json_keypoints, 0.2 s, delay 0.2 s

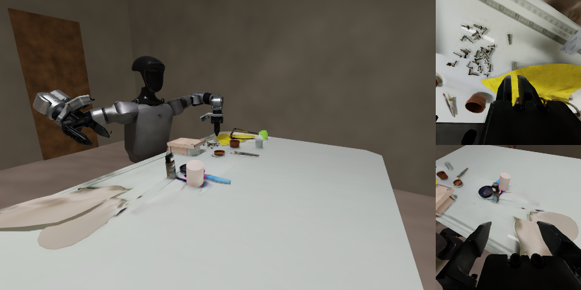R 170 -346 152, 71 39 -59, 47 -88 -2, 81. L 168 285 40, 1 -2 -100, -46 89 -2, 10. Camera 817 -668 317, -54 80 -28, 83 56 0
{"right": {"points": [84.5, -392.4, 222.0, 145.8, -300.8, 152.5, 193.6, -390.2, 150.8]}, "left": {"points": [166.9, 286.8, 160.1, 160.7, 298.0, 39.9, 174.6, 271.1, 40.4]}}

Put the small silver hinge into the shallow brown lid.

{"right": {"points": [84.5, -392.3, 222.1, 145.8, -300.7, 152.6, 193.6, -390.1, 151.0]}, "left": {"points": [163.1, 285.5, 155.6, 154.7, 300.0, 35.8, 168.0, 273.0, 35.4]}}
